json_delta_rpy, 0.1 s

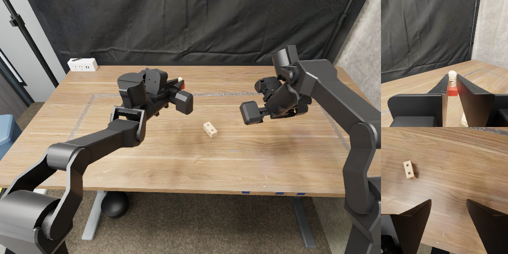R 482 -205 148, 39 10 -92, 23 -97 -1, 58. L 550 57 242, 82 -57 -4, -57 -82 1, 9. Camera 21 18 620, 67 1 -74, -1 -100 -2

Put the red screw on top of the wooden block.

{"right": {"position": {"x": -0.6, "y": -1.4, "z": 0.9}, "rotation": {"roll": 0.0, "pitch": -0.1, "yaw": -0.4}, "grip": 0.68}, "left": {"grip": 0.00}}
